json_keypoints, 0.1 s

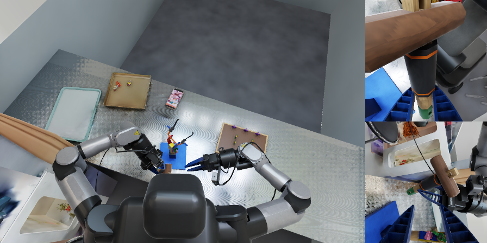R 252 -80 204, -21 94 -25, 19 29 94, 39. L 243 62 147, -51 -46 -73, -75 66 10, 24. Camera 30 -36 1193, 43 -1 -90, 1 -100 2
{"right": {"points": [276.8, -193.0, 234.6, 246.2, -88.3, 176.6, 257.2, -71.1, 231.6]}, "left": {"points": [303.4, 117.2, 234.9, 226.5, 76.3, 149.5, 259.1, 47.5, 145.0]}}

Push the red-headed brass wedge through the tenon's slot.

{"right": {"points": [249.3, -199.1, 228.6, 225.2, -96.4, 164.6, 250.3, -76.6, 213.1]}, "left": {"points": [322.2, 129.4, 255.4, 255.8, 81.4, 167.3, 268.6, 66.1, 168.1]}}
